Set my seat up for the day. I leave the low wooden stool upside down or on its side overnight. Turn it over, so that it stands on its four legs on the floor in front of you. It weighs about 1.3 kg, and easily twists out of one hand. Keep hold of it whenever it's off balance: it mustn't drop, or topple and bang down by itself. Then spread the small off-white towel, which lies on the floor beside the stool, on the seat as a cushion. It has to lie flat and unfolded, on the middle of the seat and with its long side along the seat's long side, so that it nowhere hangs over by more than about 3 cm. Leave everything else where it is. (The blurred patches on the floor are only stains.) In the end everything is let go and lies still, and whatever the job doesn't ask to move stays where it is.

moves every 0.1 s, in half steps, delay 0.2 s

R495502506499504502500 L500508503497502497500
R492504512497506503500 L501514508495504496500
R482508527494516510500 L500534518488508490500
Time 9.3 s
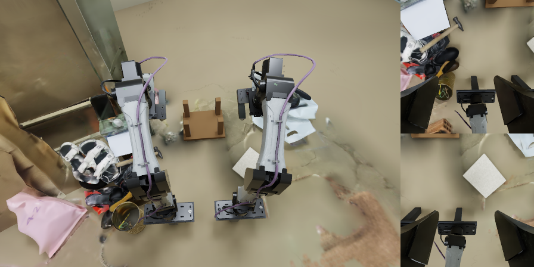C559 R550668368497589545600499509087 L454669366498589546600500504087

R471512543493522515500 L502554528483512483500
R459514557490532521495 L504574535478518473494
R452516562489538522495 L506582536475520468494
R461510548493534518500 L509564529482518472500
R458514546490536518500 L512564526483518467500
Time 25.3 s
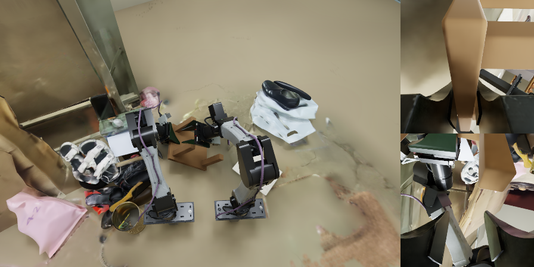C559 R481711371426566510504520402054 L472755385574566510567425498020

R567546468465512470500 L510480501
R583518468468510470500 L510470501498500496490
R577514474471510472500 L510470501
R583502471478506473500 L509448502499504502490
R593504462480504475500 L507428504499508507490
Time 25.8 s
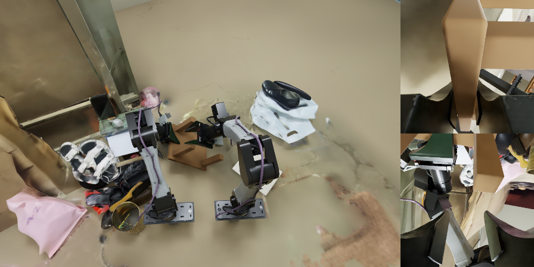C559 R486711371428569508503515401054 L472755385574566510567425498020

R591510462478504476500 L507422504498508509490
R596526459484502473500 L505404507498514517490
R597546454488496471500 L499390504500516524490
R590554453488498471500 L495388503500514524490
R590570451489496470500 L487386500502514528490
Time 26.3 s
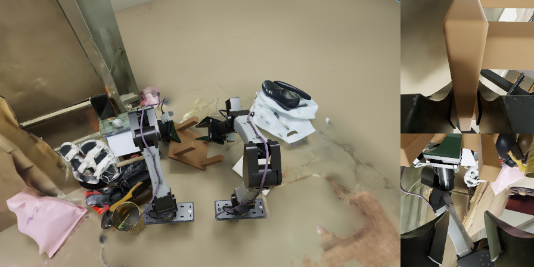C559 R498706372431571513503521402054 L474753387571570506570429494020

R589588445490494468500 L480386499502512528490
R598602441490494465500 L472384499504512532490
R601608444493492462500 L469384500506512536490
R598608447496490462500 L472384499507512538490
R598608447496490462500 L473386501510512538490
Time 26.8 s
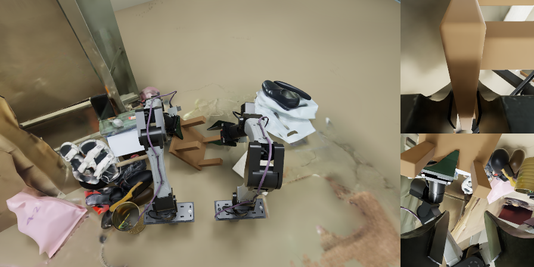C559 R512712371435573520507532406054 L477748389560580498578440483020

R596612443493490462500 L472388502510510538490
R595616439490488462500 L470390504512510539490
R592616436487488463500 L468390504515510541490
R591614431484488463500 L466390505517510541490
R589610426483486464500 L462390507520510544490
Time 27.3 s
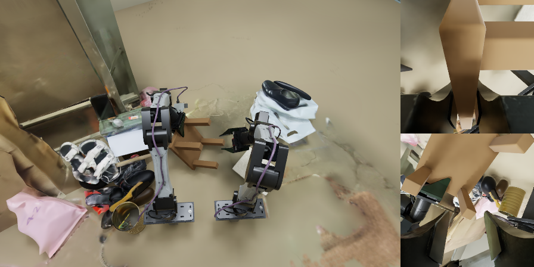C559 R527724370443577529517546413054 L478744391545589494584455471020

R588610422482486466500 L460392510522508545490
R584608417480486467500 L458390512525508545490
R580606413479484469500 L457390516526508546490
R578604409478484471500 L456390520531508547490
R575602406474484472500 L459388523532508546490
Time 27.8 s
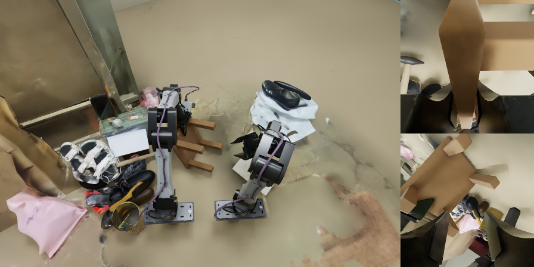C559 R542736368453581535530552420054 L480741391528596494587472460020

R573600402472484474500 L461386524535506546490
R569596398472482474500 L462386526537506543490
R565594393471482475500 L465382525540506542490
R561592389469480478500 L471380525541508541490
R558592386467480480500 L476374522541508538490
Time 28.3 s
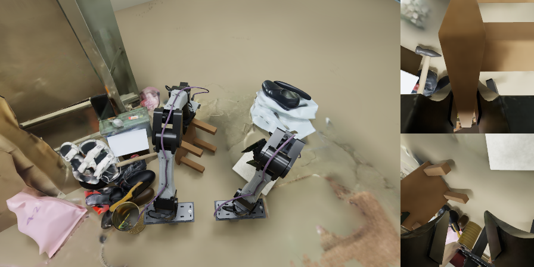C559 R558749363463585539545553428054 L479739393507600499586494450020

R555588384467480483500 L476370525544508538490
R555582384467480483500 L474368528546508539490
R555578384468478485500 L470366532547508540490
R551578385466478487500 L463364537550506543490
R529558401465482491500 L457368537548502536490
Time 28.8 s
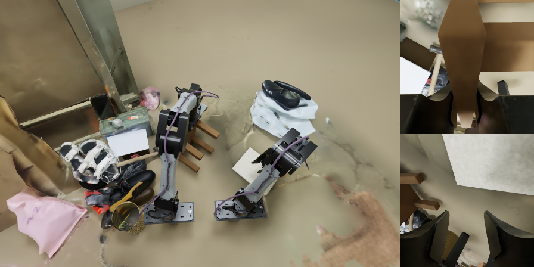C559 R572761355471588538558548434054 L482737393493599508581511442020

R503540413466488497500 L452370538543498529490
R504544409464488498500 L452366541548500533490
R499540412463492503500 L452368541546498532490
R492536414464498506500 L452370541545498531490
R478526421462500507500 L448372542542496528490
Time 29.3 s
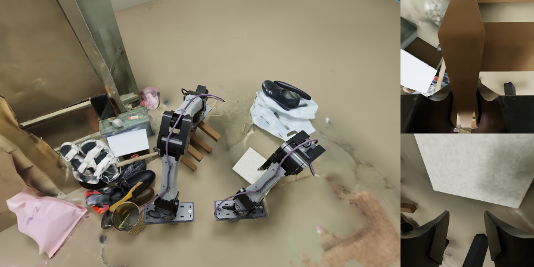C559 R582768350477590537568542441054 L484735393485598514577520439020

R472522426462500510500 L444374544542494525490
R470522424461502512500 L442374543542494525490
R469520423461502512500 L442374543542494525490
R485532416464498508500 L449372544546498532490
R500546411469494505500 L459372544551504541490
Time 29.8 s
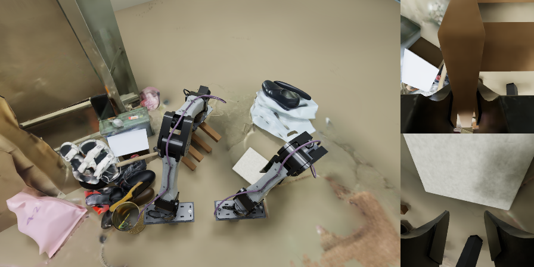C559 R584770348478591536571540441054 L484734393483597516575524438020

R515558412473488503500 L468382544555508550490
R515550434479488500500 L473396540556510558490
R511538454483488498500 L479404540556510558490
R502520467486490498500 L477400546559508561490
R498512472487494500500 L470386553566506562490
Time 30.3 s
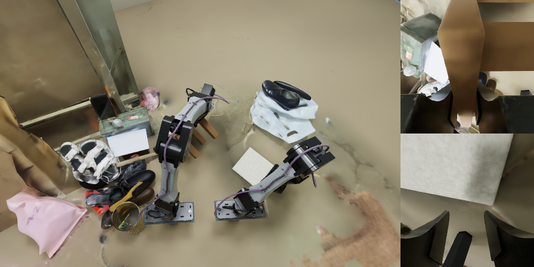C559 R586779338476593527571536440054 L483725396470590533567544440020

R494506474486498501500 L462372562574502564490
R492504472485500503500 L458368561569496554490
R489504472483500504500 L457368556562492545490
R488504471483500504500 L457362556567490547490
R485502474485500505500 L459366557572492557490
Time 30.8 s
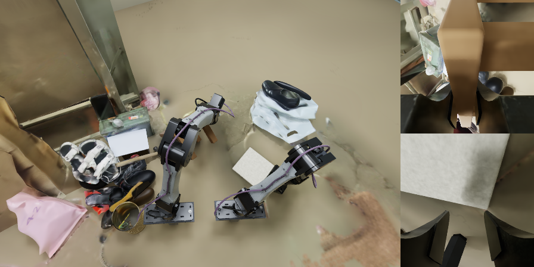C559 R588780338478594527574534442054 L485726398460579547551562440020

R484500479489500507500 L461366558579492565490
R485498484492500506500 L462364554574488555490
R488498490495500506500 L464358548570482544490
R493498496 L465356541565478535490
R496498499 L466362534561476531490
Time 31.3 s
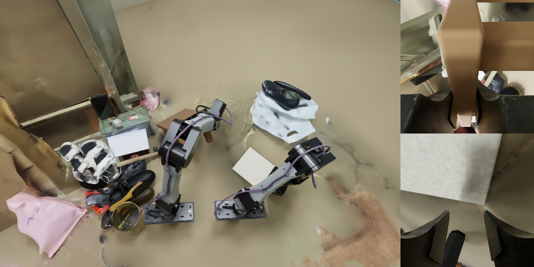C559 R587781335477595522574531440054 L484726402455566560536575444020

L464376533564476539490
L463388537572476548490
L466412534576474549490
L472434529577472545490
L485460511571468537490
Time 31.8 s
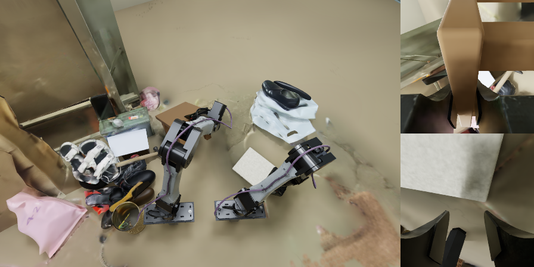C559 R586781334476595520573532440054 L484724406453555569526583451020

L497482492563466528490
L496472483557466520490
L503470471554466514490
L506466463555464510490
L503466463553464509490
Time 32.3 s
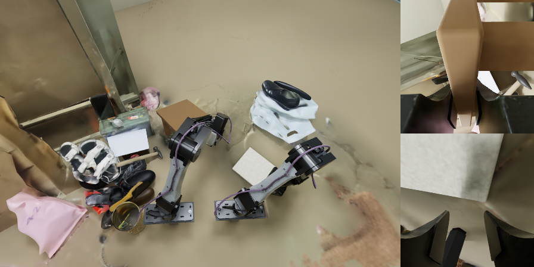C559 R586781334476595520573532440054 L487733407450539577511592461020

L506482453549464508490
L505498449547464506490
L499500452543464505490
L506516450539468504490
L510532451533472505490
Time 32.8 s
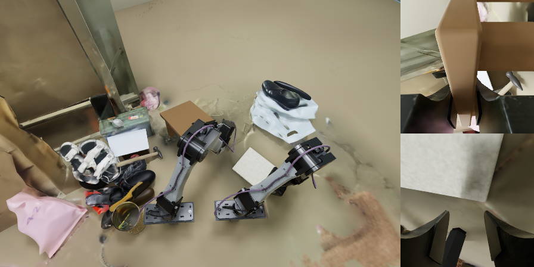C559 R586781334476595520573532440054 L493737402446529579509595471020

L511532457529476506490
L515548458522480508490
L513556461516484509490
L511562462513486509490
L503554469508490509490
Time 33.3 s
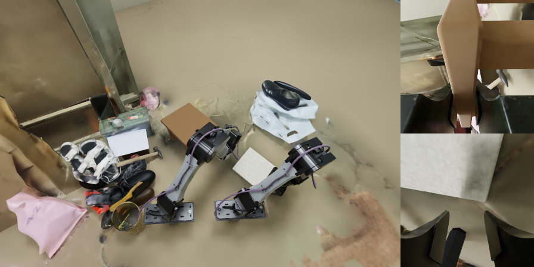C559 R586781334476595520573532440054 L498742396440520578511598484020

L501556472502494510490
L499560473498496509490
L501564472498498509490
L499568470496498507490
L496568470495500506490
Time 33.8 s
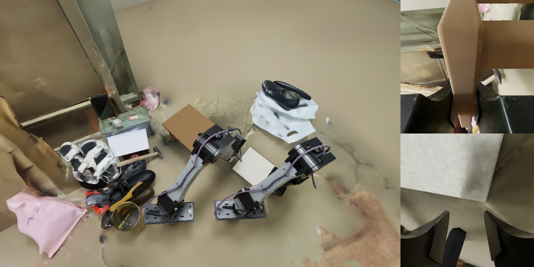C559 R586781334476595520573532440054 L501746394436513576510599492020

L495568472493500505490
L494568474493500505490
L492570472493502505490
L492570472493502505490
L490568475492502503490
